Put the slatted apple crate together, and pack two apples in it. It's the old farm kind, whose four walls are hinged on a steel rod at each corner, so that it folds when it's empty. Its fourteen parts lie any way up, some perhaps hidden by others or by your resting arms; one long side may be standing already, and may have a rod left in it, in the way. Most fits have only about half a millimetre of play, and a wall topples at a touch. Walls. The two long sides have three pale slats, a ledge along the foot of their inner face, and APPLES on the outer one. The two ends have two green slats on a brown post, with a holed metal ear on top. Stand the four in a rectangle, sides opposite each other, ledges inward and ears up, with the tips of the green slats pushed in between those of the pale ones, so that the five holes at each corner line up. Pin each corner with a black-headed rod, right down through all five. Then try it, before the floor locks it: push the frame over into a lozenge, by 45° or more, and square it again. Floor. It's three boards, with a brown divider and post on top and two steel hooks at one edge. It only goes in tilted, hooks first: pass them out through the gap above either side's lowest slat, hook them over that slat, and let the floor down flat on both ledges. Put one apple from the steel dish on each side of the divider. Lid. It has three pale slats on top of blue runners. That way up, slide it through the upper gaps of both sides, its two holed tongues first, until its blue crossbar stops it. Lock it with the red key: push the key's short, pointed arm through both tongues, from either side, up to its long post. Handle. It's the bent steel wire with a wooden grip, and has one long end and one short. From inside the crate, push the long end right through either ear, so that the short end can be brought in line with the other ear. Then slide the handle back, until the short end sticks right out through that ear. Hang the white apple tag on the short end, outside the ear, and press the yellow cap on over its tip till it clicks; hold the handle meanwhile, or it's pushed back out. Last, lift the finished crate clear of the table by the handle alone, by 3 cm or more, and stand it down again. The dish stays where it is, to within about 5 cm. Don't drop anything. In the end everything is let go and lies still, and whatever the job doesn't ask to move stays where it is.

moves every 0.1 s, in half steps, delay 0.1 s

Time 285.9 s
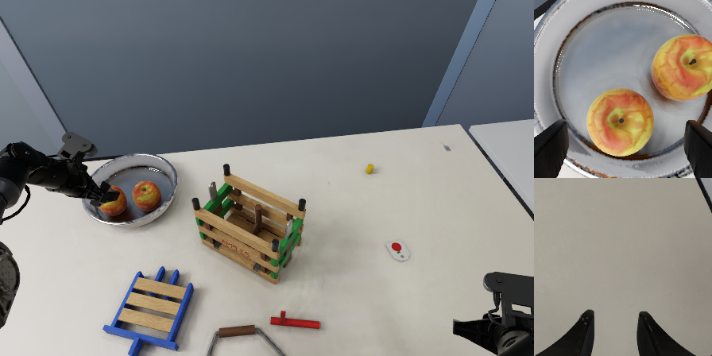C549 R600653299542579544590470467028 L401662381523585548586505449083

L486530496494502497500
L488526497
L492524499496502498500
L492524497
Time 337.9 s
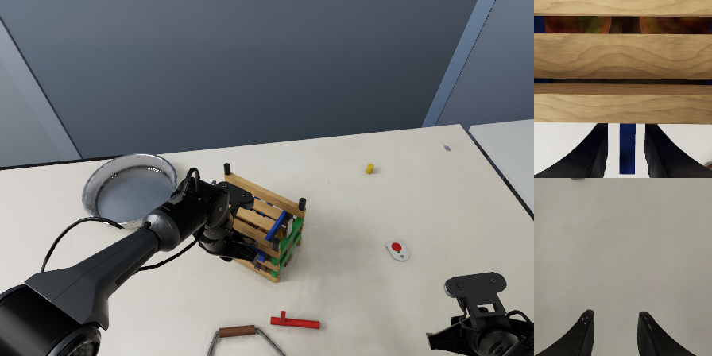C549 R585655302522584550596472505029 L478662340511597520585501448027

R419504507487454505500 L482440486500496498500
R417502506485454504500 L462442494506492497500
R415500504485452504500 L445446502509490495500
R415498504485454504500 L429480506502486496500
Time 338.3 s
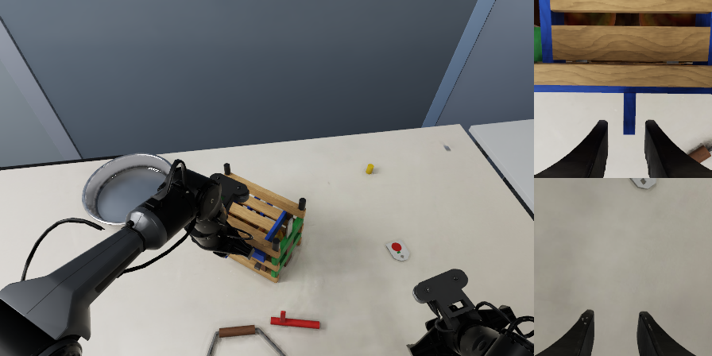C549 R571657303508589546590474534029 L474652338512597523587501450027

R417498504487454505500 L421516505495486495500
R437496503491466505500 L441528501492490497500
R433496502491466505500 L470520501496494498500
R425496503489462505500 L492506499
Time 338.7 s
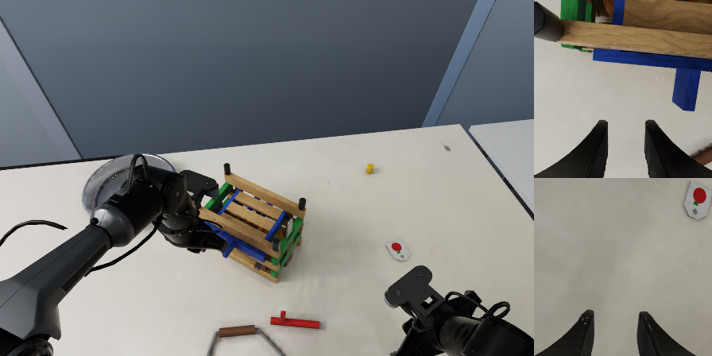C549 R562657304499591541582477553029 L464654339511597521590499456027

R411498504487456505500
R405498505485452504500
R401500505485452504500
R399500506487452507500
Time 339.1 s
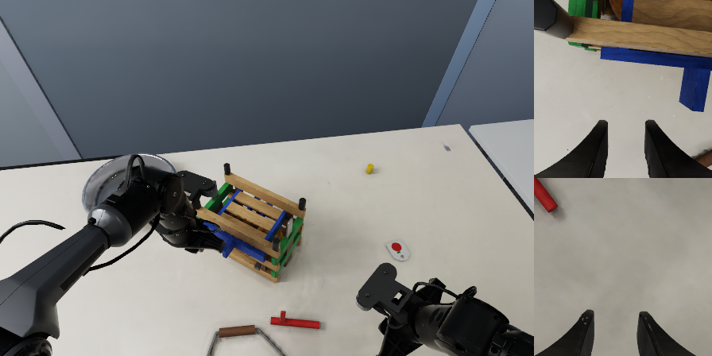C549 R550658304491594531567482572029 L463654339511597521590499457027

R398504508487454507500
R398506510489454507500
R422502509493468507500
R424504511493470507500
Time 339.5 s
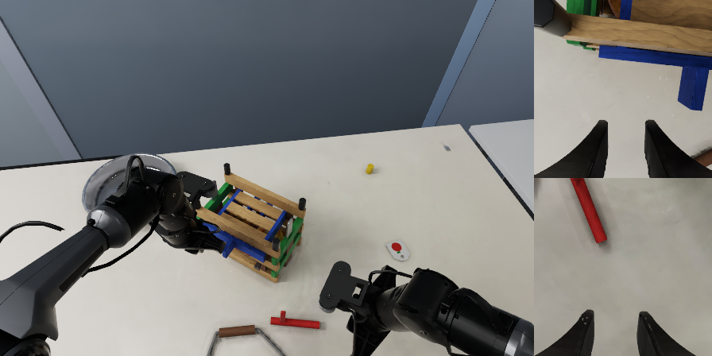C549 R535660306485597520547489588029 L463654339512597521590499457027

R418510513491468507500
R424508511493470507500
R424510513495470509500
R428512514495474509500
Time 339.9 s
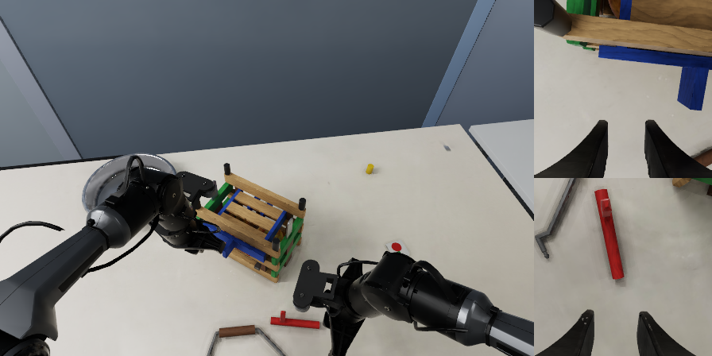C549 R525662308481597512532494595029 L463654339512597521590499457027

R432512514495476509500
R438510513497480508500
R457504507499486506500
R463502506499490506500
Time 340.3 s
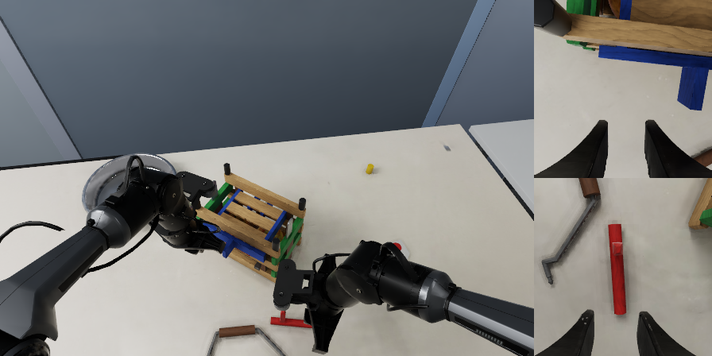C549 R516666310478597506519498598029 L463654339512597521590499457027

R467502506499492506500
R465502506499492508500
R467502506499492508500
R469500506499492506500
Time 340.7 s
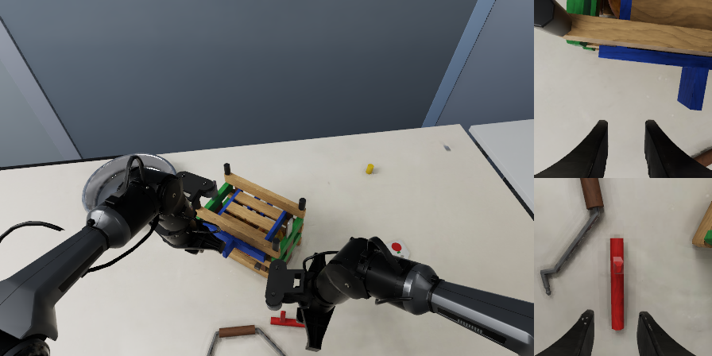C549 R513667311478597504515499599029 L463654339512597521590499457027

R471500507499494506500
R471500507499494506500
R473498505501496506500
R479496504501498506500
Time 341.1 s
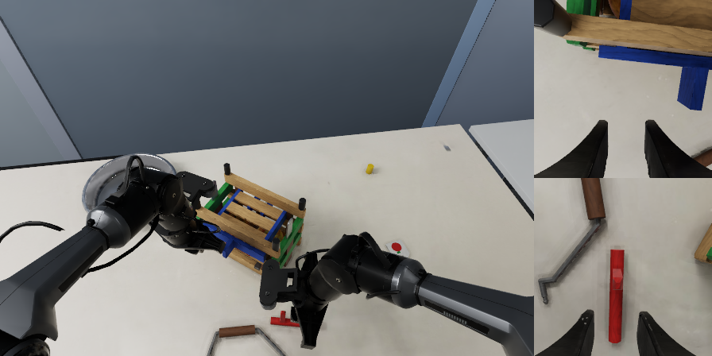C549 R510669312477597502511501599029 L463654339512597521590499457027

R484494502501498506500
R484494500
R486494500
R486494500
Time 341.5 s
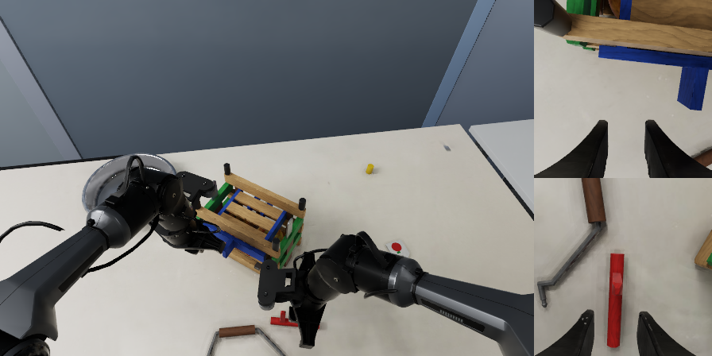C549 R510669312476597502510501599029 L463654339512597521590499457027

R488494501
R492496501
R496498500
hold
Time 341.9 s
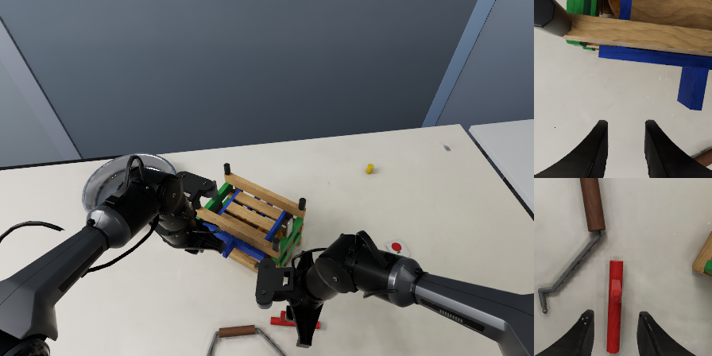C549 R508668312474597502510500599029 L463654339512597521590499457027

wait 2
R496516502
R492528501
R492532501
R496532498
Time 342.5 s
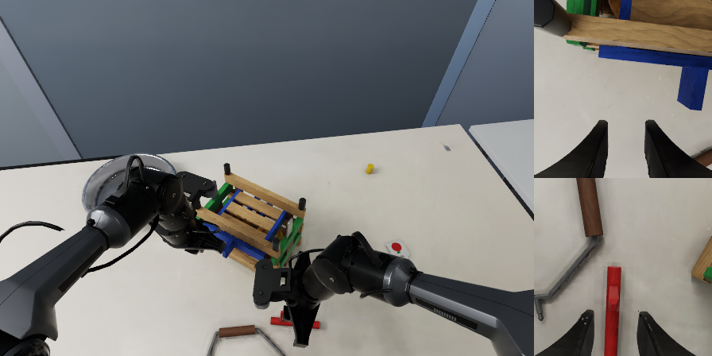C549 R506670313474596503510500600029 L463654339512597521590499457027

R500530496
R501528494
R503522494
R503520494
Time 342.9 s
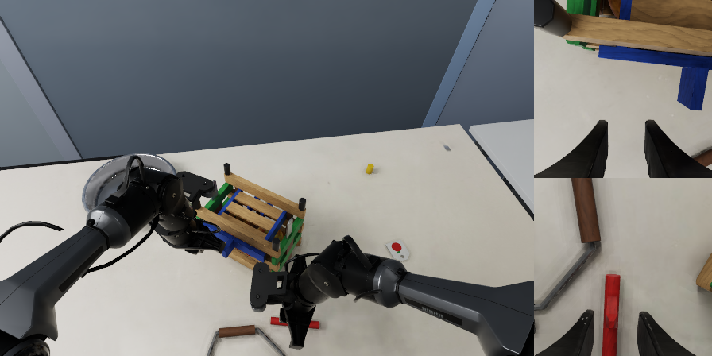C549 R505674313473596503509499600029 L463654339512597521590499457027

R503522494
R503524494
R505522495
R505516495
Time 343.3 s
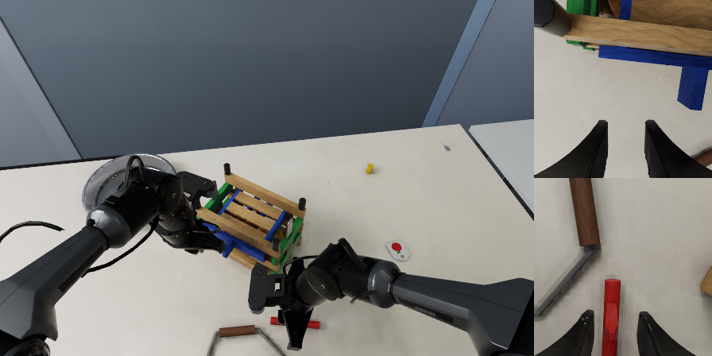C549 R504676314473596503509499600029 L463654339512597521590499457027

R507510493
R507508493
R507508493
R507508493
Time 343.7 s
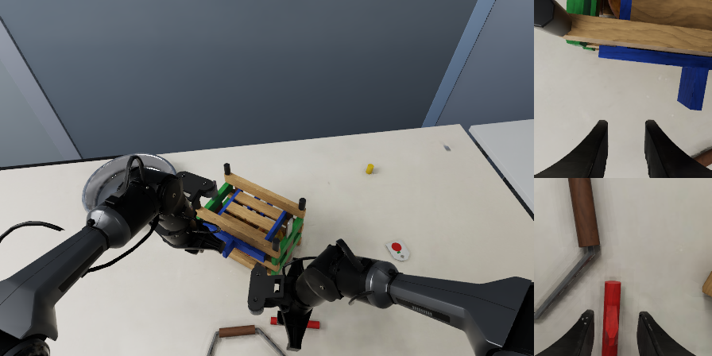C549 R504677313474596503509500600029 L463654339512597521590499457027

R507506495
R504504496
hold
hold
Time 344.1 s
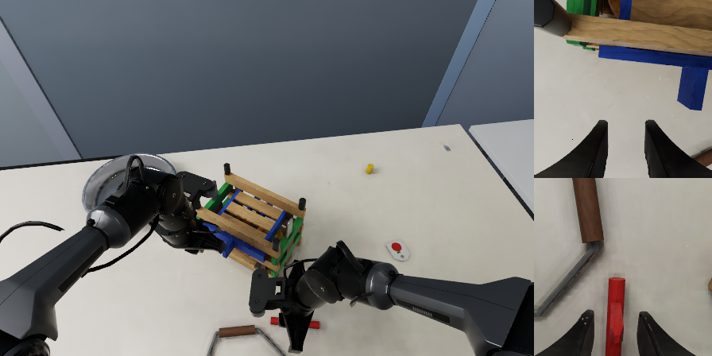C549 R505678313474597502509500600029 L463654339512597521590499457027

hold
hold
R500500502500502500472
R500500502500502500472
R500500500500502500486
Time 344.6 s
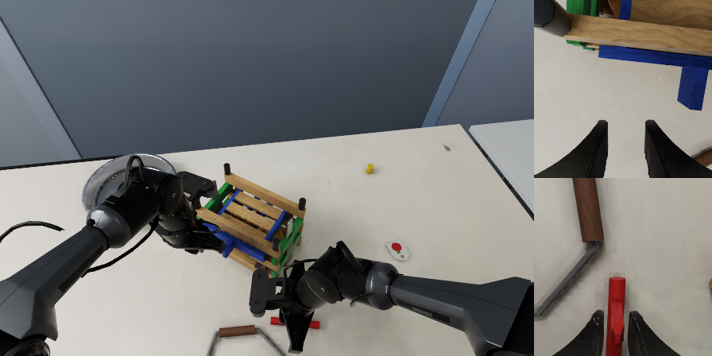C549 R505678313474597502510500599008 L463654339512597521590499457027

R500500500500500500493
R500500500500500500493
R500500500500498500493
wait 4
R500478500
R502456500
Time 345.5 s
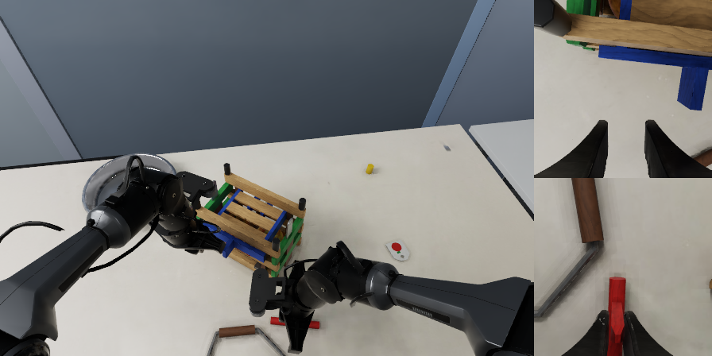C549 R505678313474597502510501599008 L463654339512597521590499457027

R502442500495512505494
R502436502493524511494
R502444502486534516494
R502448504482542520494
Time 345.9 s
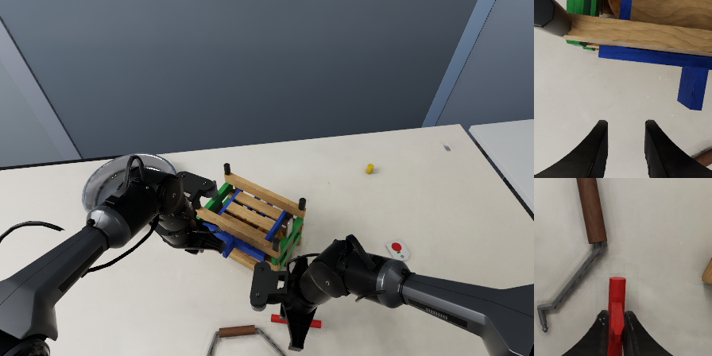C549 R506670312471596501518505598008 L463654339512597521590499457027

R502454504480542520494
R502460502478544520494
R500466500476542519494
R500470500474542519494
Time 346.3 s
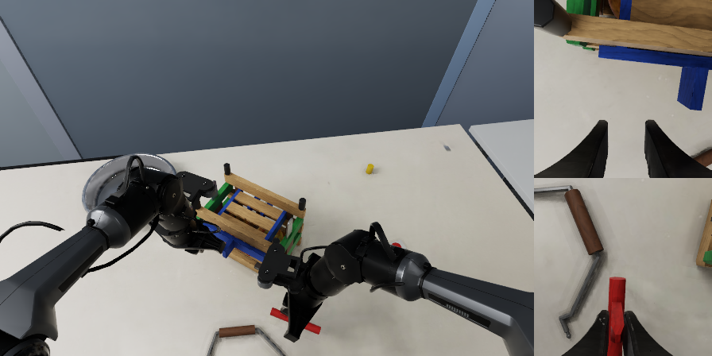C549 R506666312462593498537517592008 L463654339512597521590499457027

R500474498472540517494
R500478498472540517494
R500482498470540517494 L516488486502512500500
R500484498470540517494 L531474471504522500500
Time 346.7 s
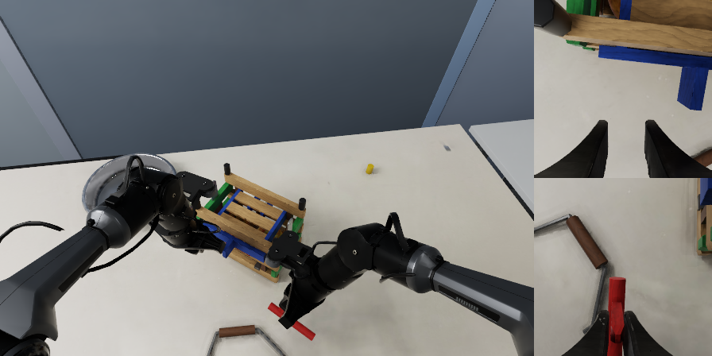C549 R506663313453588495554533578008 L463654339512597522590499457027

R498486498470538515494 L545464455504536500500
R496486500470536515494 L551460443504542502500
R498488498477526511494 L536474454502534504500
R498490500475526511494 L530478447501536506500
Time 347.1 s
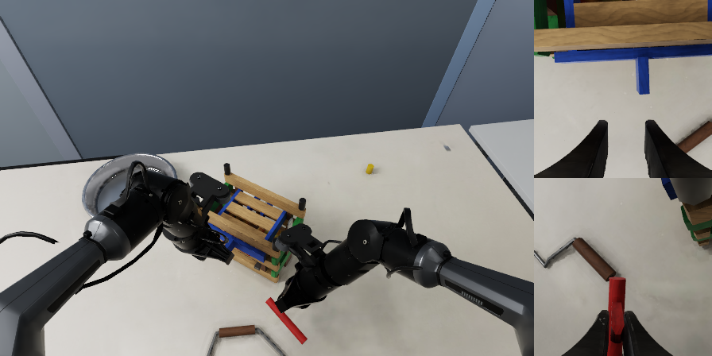C549 R505661314444583494565548559008 L471648333516596523581501441027

R496492502472530513494 L531478441503540510500
R496492504466534514494 L532476431505546513500
R493492505466536516494 L530478431504548515500
R491488507464536516494 L520482434506548519500
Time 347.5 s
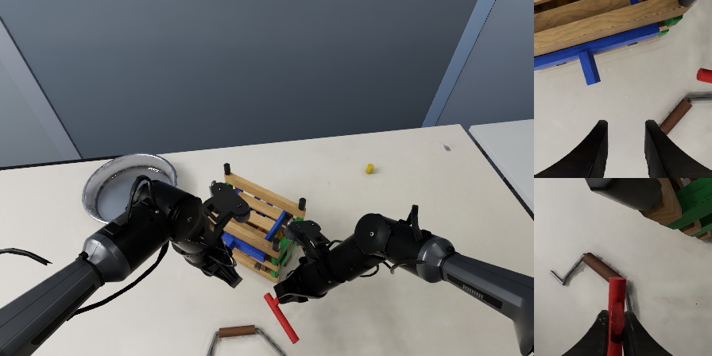C549 R504660316437578494569559540008 L477643324519596522566504425027

R489486509464536516494 L511488439508548521500
R487482511464534518494 L505492442509548523500
R484478514463534520494 L502496446511548523500
R489482509474522515494 L498500451511546525500
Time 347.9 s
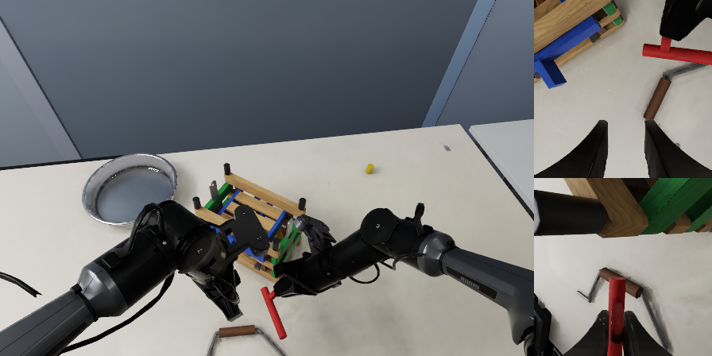C549 R503659318429571494569571514008 L481641314516596522542513410027

R494486503485512508494 L497502455511546525500
R498490498494502503494 L494504463513544528500
R498492498 L494504467513544528500
R498492498 L493506471515544530500
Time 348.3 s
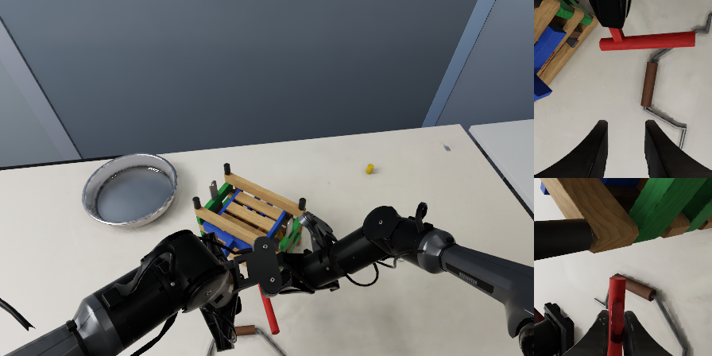C549 R502658319426567495567574503008 L482641306512596525516523404027

R498492498 L493506475515542530500
R500492498 L492508479517542530500
R500496500 L494508483517542528500
L497508488517542528500
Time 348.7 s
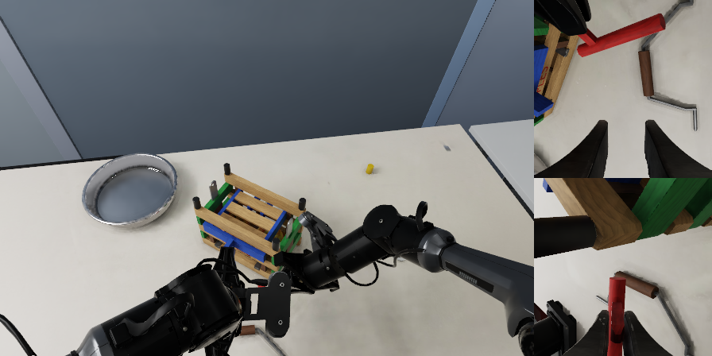C549 R502658318426567494567574503008 L483642302505595531489531406027

L501506492517542528500
L507506495517542528500
L510508497517542528500
L514510500517544528500
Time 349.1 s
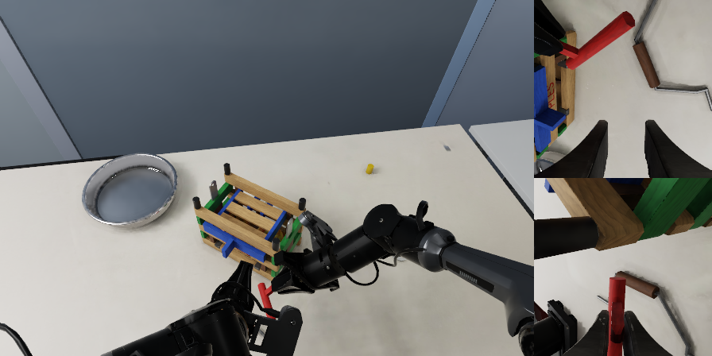C549 R501657318426567494567574503008 L484642299501592539459536416027

L518514500517544528500
L522518501517544530500
L526520501517544530500
L530520499517544530500
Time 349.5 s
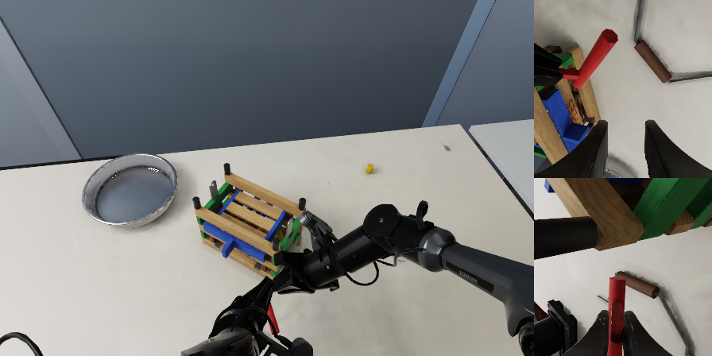C549 R501657318426567494567574503008 L488644298499588547435535432027

L534522500517544530500
L536524500515542530500
L534522500513536526500
L528520501510530521500
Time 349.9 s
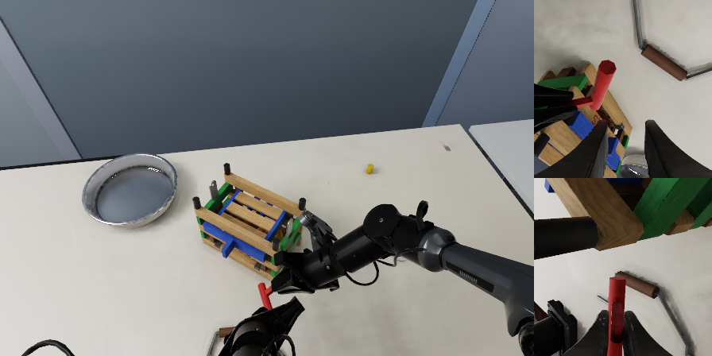C549 R501657318426567494567574503008 L493646297499585552419530450027

L524516503508524517500
L520514502508520515500
L520512502506518515500
L518512504507516513500
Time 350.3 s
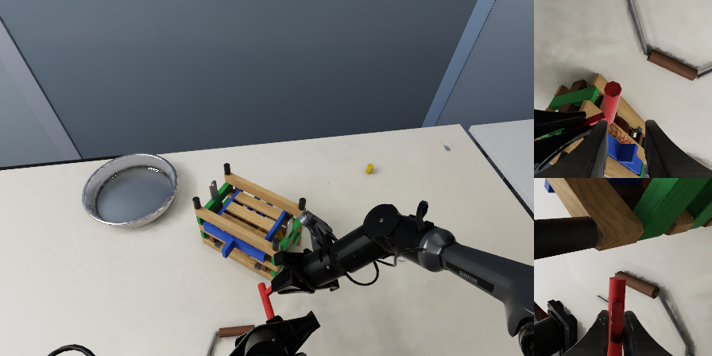C549 R501657318426567494567574503008 L497648296499583555411525462027

L518512504507516513500
L520510504507516511500
L516506504505510509500
L511504505505506507500
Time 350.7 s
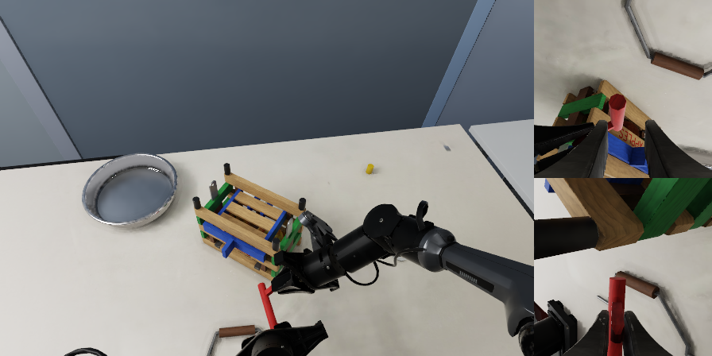C549 R501657318426567494567574503008 L499650295499582557407520470027

L507502507504504504500
L505500509
L505500509
L505500509
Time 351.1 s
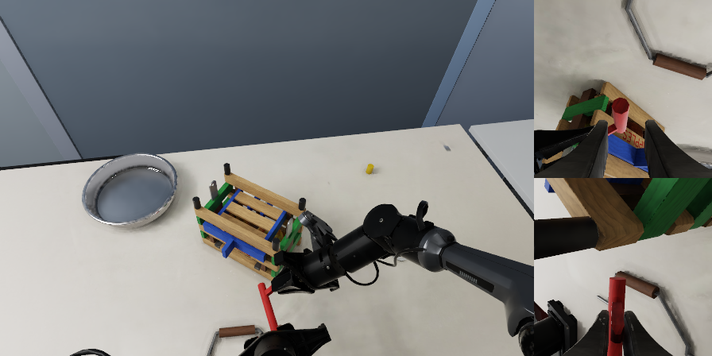C549 R501657318426567494567574503008 L499650295500582557406520471027

L503500506
L502500504
hold
hold
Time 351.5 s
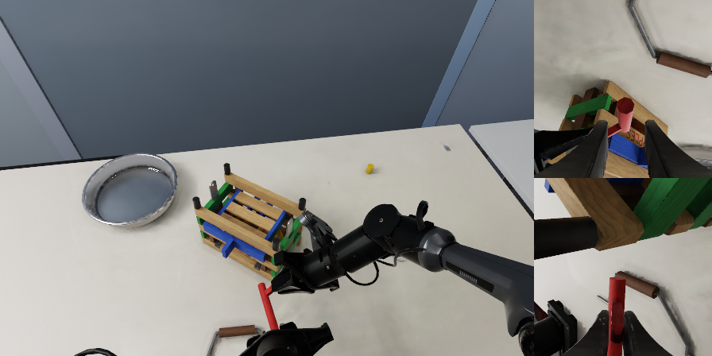C549 R501657318426567494567574503008 L500650296499582558406519472027

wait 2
L499514510
L498524518
L498528520
L494528519
L492526517
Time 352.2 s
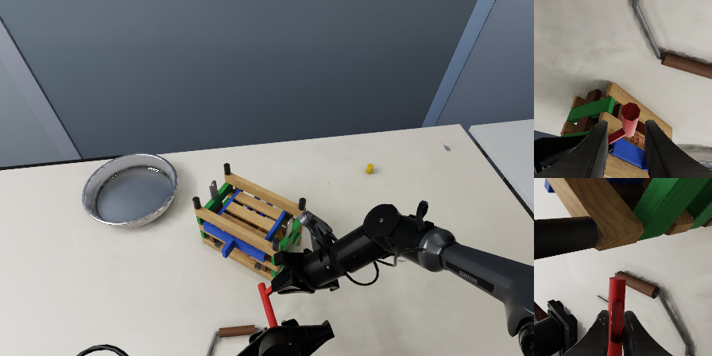C549 R501657318426567494567574503008 L501653299500581558405519473027

L492524515
L491520511
L491518509
L491520509
